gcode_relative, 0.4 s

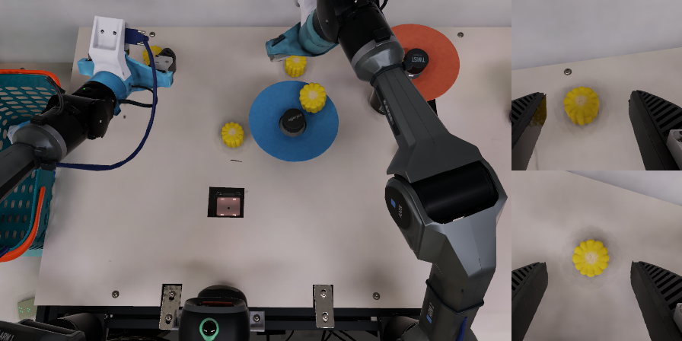R 523 -110 243, 39 12 -91, 30 -95 1, 69. L 514 192 241, 82 -15 -56, -18 -98 0, 69. Camera 110 -29 841, 27 1 -96, 1 -100 -1

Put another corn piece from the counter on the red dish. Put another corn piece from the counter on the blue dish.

T1 G91 G1 X0.5 Y-0.8 Z-7.7 A0.2 B0.2 C-0.1 S70.0
T2 G91 G1 X4.3 Y1.9 Z-10.1 A0.1 B0.3 C0.3 S69.8
